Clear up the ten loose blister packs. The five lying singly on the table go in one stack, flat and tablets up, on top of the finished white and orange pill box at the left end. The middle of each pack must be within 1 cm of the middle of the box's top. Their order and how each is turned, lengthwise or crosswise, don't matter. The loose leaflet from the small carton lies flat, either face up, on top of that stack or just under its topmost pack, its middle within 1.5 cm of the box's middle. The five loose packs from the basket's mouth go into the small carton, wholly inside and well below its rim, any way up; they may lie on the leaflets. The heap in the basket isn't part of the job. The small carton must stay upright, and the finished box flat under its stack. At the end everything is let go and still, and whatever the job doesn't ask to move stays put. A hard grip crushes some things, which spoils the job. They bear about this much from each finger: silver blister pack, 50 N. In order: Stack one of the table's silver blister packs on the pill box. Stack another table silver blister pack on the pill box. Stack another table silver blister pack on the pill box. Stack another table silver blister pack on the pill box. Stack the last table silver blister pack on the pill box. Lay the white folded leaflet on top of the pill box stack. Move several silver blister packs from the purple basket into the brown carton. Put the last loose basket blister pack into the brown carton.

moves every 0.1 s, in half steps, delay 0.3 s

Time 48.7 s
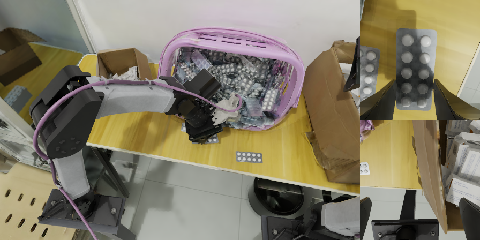C557 R605605337507588547599500485087 L517669341550586503512496401037

L426468518506468497500
L410468519506462497490
L432468519508470497490
L432470515506470497504
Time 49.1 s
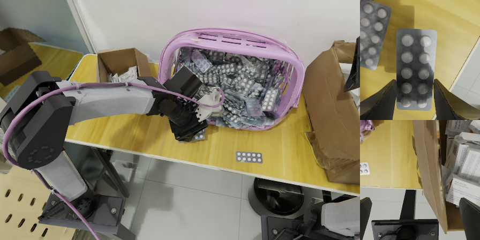C557 R605605337507588547599500485087 L504667341549586510526496404037

L421476513504468499500
L403474512504462499490
L427474512506470499490
L429474512506470499504
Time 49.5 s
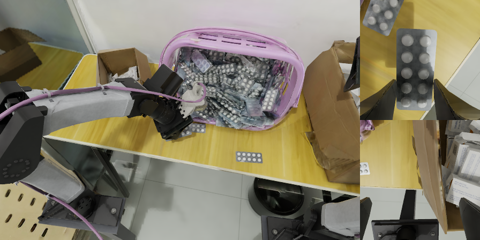C557 R605605337507588547599500485087 L493664343548586518539497408037

L420480509502468502500
L402480508502464502490
L429478510504472501490
L431478509506472499504
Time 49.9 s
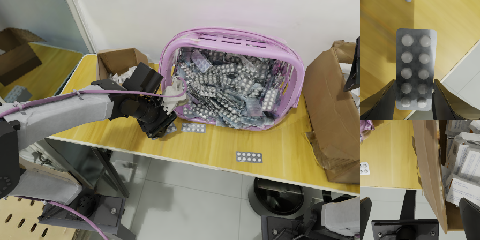C557 R605605337507588547599500485087 L481662343546586524551497414037

L420482507504470501500
L403482504502466502490
L430482506504476499490
L432482507504478499504
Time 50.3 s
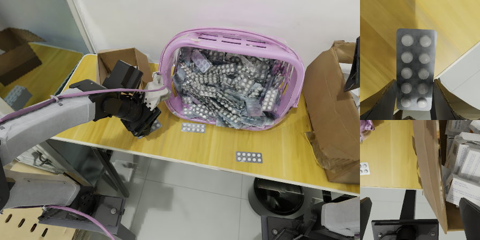C557 R605605337507588547599500485087 L470660344541586531563498422037

L426484504504478499500
L412482505504474501490
L436482505504482501490
L439484508504482499504
